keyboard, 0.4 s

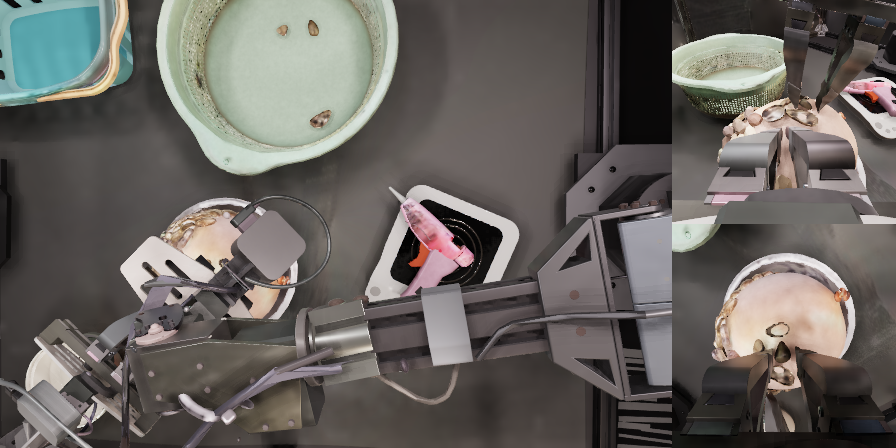R -174 539 -83, -11 98 13, 69 17 -70, 18. L -227 536 -107, 63 28 72, 75 1 -66, 2. Camera 689, -8 100 -3, 100 8 0

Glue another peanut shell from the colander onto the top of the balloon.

R> d1 r21 w4 x1 L> r1
